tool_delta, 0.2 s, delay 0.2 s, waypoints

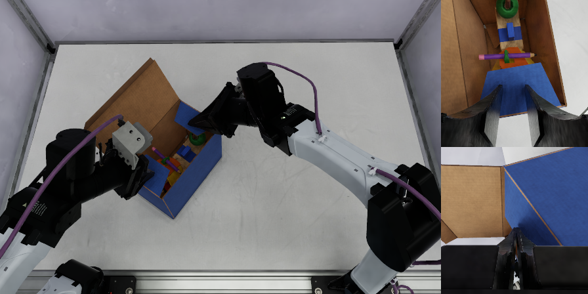R -66 665 377, -78 49 39, 45 87 -21, 0. L -166 662 260, 57 58 58, 71 1 -71, 28. Camera 869, -1 91 42, 100 1 0

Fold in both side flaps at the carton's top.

R497506504498499501500 L499499501502500497501
